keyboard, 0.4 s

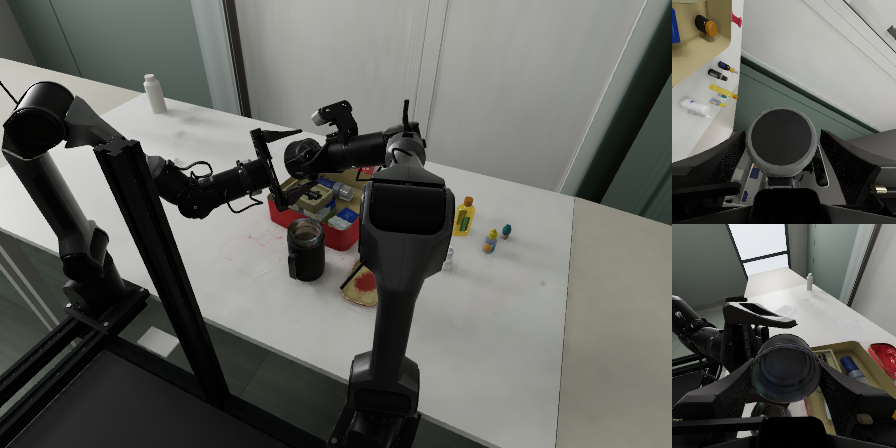R -55 451 691, -76 45 48, 59 16 79, 77. L -66 451 694, 89 -10 44, -29 -88 38, 99. Camera 703, 0 67 74, 100 0 0

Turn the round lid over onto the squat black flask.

R> x41 L> x63
